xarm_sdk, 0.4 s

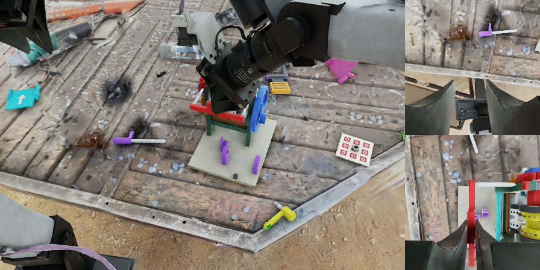R 280 60 182, 16 69 -71, 97 -24 -1, 8. L 275 349 310, 48 1 -88, 3 -100 1, 38. Camera -82 1 558, 61 15 -78, 15 -99 -8
right.set_servo_cartesian([280.0, 60.0, 182.4, -179.1, -44.8, 75.7])
right.set_gripper_position(80)
left.set_servo_cartesian([275.1, 348.8, 310.4, 179.6, -28.8, 1.8])
left.set_gripper_position(367)

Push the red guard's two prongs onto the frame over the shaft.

right.set_servo_cartesian([282.1, 57.8, 185.4, -180.1, -44.8, 76.3])
right.set_gripper_position(0)
left.set_servo_cartesian([275.3, 348.7, 310.4, 179.6, -28.8, 1.8])
left.set_gripper_position(363)
